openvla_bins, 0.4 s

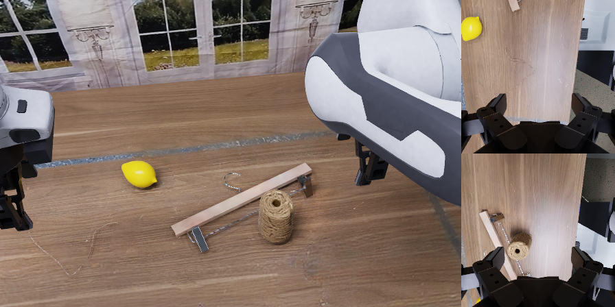R 194 7 729, 0 62 78, 16 77 -62, 85. L -302 67 684, 1 61 79, 18 78 -60, 85. Camera 879, 0 -64 -77

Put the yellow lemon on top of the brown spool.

128 128 128 128 128 128 255 143 109 169 127 146 150 255
